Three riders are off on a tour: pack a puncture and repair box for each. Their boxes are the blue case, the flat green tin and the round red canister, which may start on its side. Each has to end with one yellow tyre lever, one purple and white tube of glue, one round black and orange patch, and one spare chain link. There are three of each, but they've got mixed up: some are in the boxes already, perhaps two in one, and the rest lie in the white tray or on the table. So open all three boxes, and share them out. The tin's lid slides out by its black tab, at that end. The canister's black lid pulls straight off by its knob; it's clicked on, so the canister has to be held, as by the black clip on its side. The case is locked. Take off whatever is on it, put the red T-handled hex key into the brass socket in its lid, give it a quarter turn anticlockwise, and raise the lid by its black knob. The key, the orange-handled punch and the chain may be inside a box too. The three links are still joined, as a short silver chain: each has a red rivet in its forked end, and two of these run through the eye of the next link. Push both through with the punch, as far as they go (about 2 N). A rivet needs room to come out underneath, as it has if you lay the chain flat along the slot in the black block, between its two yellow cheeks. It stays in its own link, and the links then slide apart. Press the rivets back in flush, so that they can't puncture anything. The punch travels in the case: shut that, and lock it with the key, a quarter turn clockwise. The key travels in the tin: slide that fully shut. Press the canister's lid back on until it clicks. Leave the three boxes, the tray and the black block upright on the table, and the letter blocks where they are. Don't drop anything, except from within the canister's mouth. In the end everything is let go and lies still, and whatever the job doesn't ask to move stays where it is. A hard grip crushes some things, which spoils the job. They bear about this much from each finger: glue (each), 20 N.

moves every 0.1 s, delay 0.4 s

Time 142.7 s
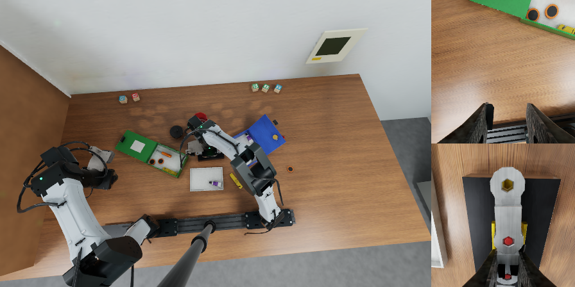C570 R491714319500600501487500599019 L400672280502598521599500488036

R500503500
hold
hold
hold
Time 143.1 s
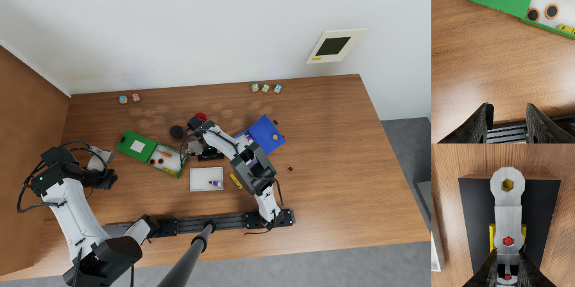C570 R490716319500600501487499599019 L400672280502598521599500488036

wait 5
R500499500
R501497500
R501497500
R500497500
R499490501500501500523
R499483502500501500523
R497469505501501501513
R494456509502501502500
R500460501503508503500
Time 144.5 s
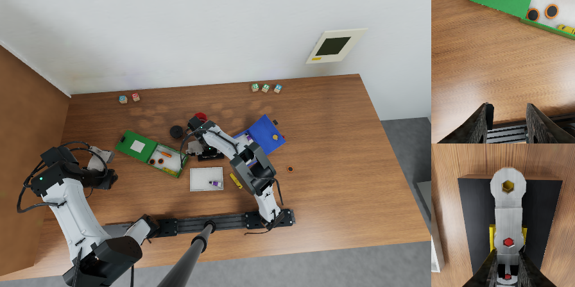C570 R491716319500600501487499599024 L400672280502598521599500488036

R506469493505516504500
R514478483504523503500
R518481478504527503500
R519484478504529503500
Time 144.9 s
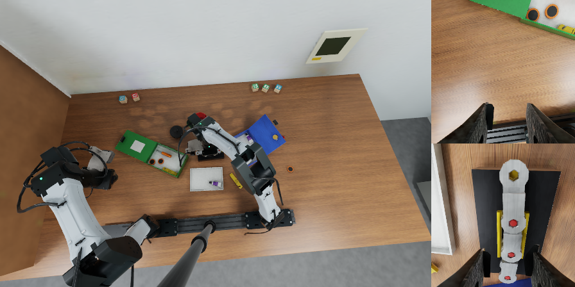C570 R491709319503600498488503599042 L400672280502598521599500488036

R520487477504530503500
R520488477504530503500
R520488477504530503500
R520488477503530503500
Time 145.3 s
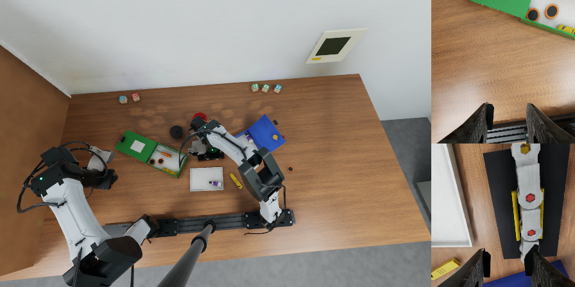C570 R498708312503600497510503600042 L400672280502598521599500488036

R519489477503531503500
R519490478504531503500
R519491477504531503500
R519492477504531503496
